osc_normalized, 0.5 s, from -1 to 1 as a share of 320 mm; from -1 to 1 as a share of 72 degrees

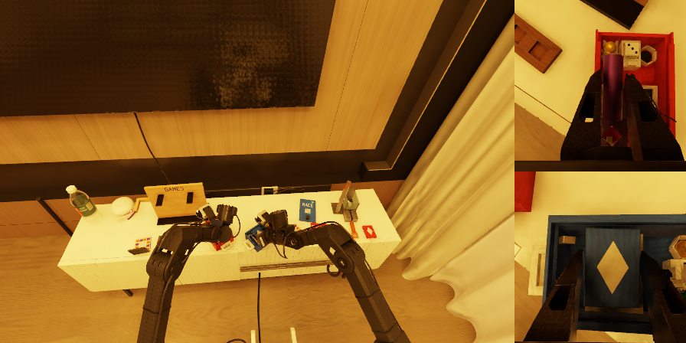R 495 7 42, 54 48 -69, 59 -80 -10, 42. L 508 213 87, 60 39 -70, 55 -84 1, 16. Camera -51 62 965, 70 -5 -71, -6 -100 1

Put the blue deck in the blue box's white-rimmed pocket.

[0.000, 0.001, -0.027, 0.000, 0.000, 0.000, 0.49, 0.005, -0.004, -0.025, 0.000, 0.000, 0.000, 1.00]
